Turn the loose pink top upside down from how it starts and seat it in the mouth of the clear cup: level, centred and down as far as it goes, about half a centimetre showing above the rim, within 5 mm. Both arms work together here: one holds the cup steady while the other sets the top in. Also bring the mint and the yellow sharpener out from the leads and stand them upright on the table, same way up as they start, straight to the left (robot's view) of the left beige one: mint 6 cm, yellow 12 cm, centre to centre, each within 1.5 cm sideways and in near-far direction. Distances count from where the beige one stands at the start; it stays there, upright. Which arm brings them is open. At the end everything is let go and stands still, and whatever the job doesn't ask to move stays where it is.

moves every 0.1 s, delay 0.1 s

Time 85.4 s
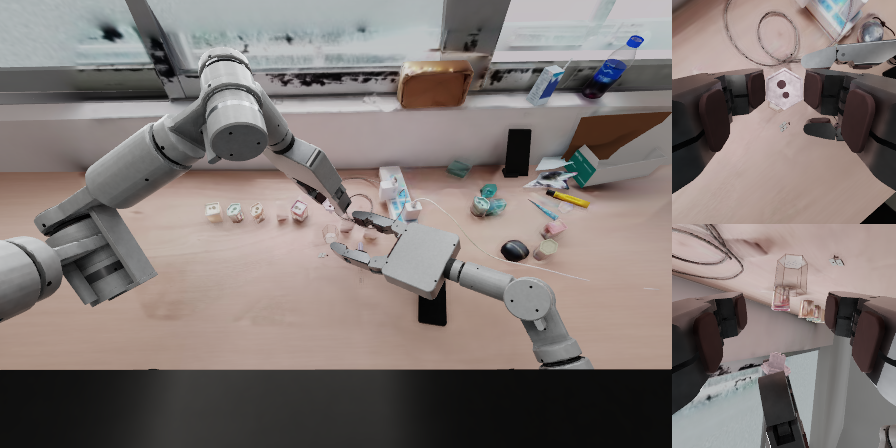C558 R507686358424538553445506417097e601645217 L498665367529594520578489438047e402603313 E500558

R499503500498501500505e509500503 L501502501500499503500
R501505499497500499500 L500502501500499503500
R500503501497500499500 L501501501500499503500
R500502502 L500501502500499503500e514498498
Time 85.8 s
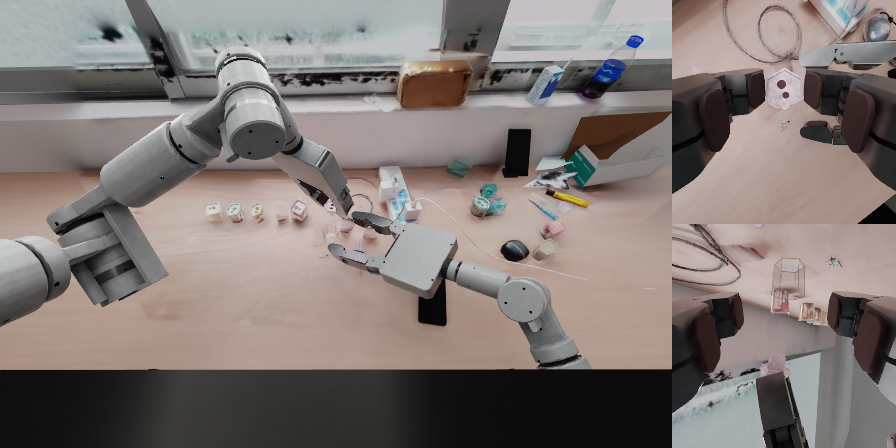C558 R507687358425540552444503417101e601645218 L499666367524595520580492440047e408602313 E500558

R499502501499501500500 L500501501499499503500e514499498
R499503500498501500500 L501501500
R499502500e507500502 L501500501500500502500
R500502500498501500500e509500502 L500500501
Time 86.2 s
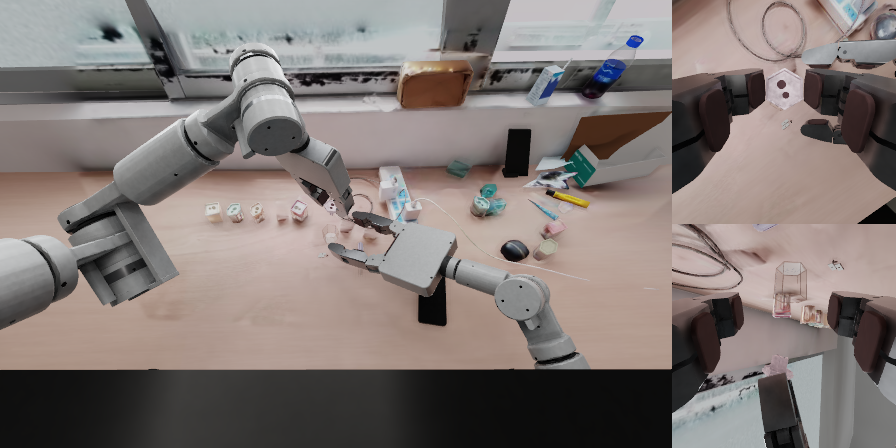C558 R506688358425541552443501418101e601645219 L499667368521596519580494441047e411601313 E500558

R501503500 L501501501500499502500
R500502500499501499500
R500503500 L500501501500499502500
R500502501498500500500e505500503 L500501501499499502500
